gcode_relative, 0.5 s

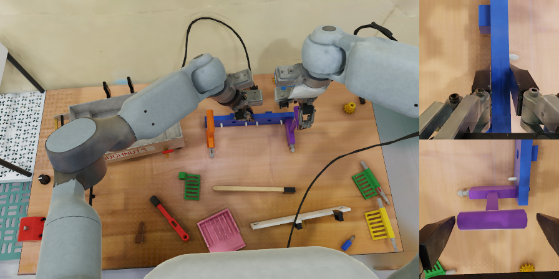R 501 -252 138, 1 -7 -100, 100 0 1, 86. L 549 -139 40, 0 -50 -87, -100 0 0, 16. Camera 101 26 965, 38 -2 -92, -6 -100 0

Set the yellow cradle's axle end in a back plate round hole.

T1 G91 G1 X-0.1 Y-0.3 Z0.0 A0.0 B0.0 C0.0 S87.9
T2 G91 G1 X0.0 Y0.0 Z0.0 A0.0 B0.0 C0.0 S0.0
